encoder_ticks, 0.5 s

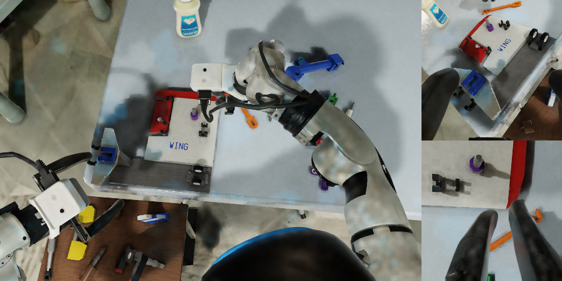R joints -84 -33 49 37 1 47 63, 397 -88 75, 27 28 -92, 92 -36 16, 20. L joints -22 57 15 -13 -20 17 -72, 282 156 156, 40 -76 -51, -91 -26 -32, 78. Camera 111 33 661, 33 -11 -94, -32 -95 0
1090,1674,2603,2471,2062,2585,2769,20,1800,2691,2215,1900,1819,2245,1225,78

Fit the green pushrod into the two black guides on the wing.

1080,1429,2887,2553,2288,2323,2842,20,1800,2691,2215,1900,1819,2245,1225,78
